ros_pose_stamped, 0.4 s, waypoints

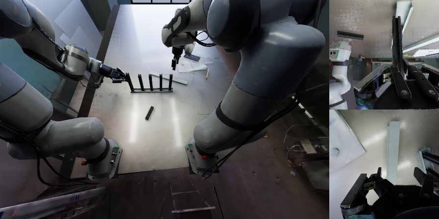R 586 -173 146, -1 -1 -100, -92 38 0, 76. L 450 178 150, -5 -86 -51, 100 -4 -3, 20. Camera -108 -42 704, 49 -5 -87, -4 -100 3
right_pose: {position: {x: 0.5855, y: -0.1732, z: 0.1460}, orientation: {x: 0.555, y: -0.832, z: 0.000, w: 0.004}}
right_gripper: {position: 0.0765}
left_pose: {position: {x: 0.4499, y: 0.1779, z: 0.1504}, orientation: {x: 0.620, y: 0.608, z: -0.367, w: 0.335}}
left_gripper: {position: 0.0201}

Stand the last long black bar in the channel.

right_pose: {position: {x: 0.5864, y: -0.1731, z: 0.1462}, orientation: {x: 0.556, y: -0.831, z: 0.000, w: 0.003}}
right_gripper: {position: 0.0758}
left_pose: {position: {x: 0.4654, y: 0.1769, z: 0.1475}, orientation: {x: 0.613, y: 0.611, z: -0.353, w: 0.355}}
left_gripper: {position: 0.0001}
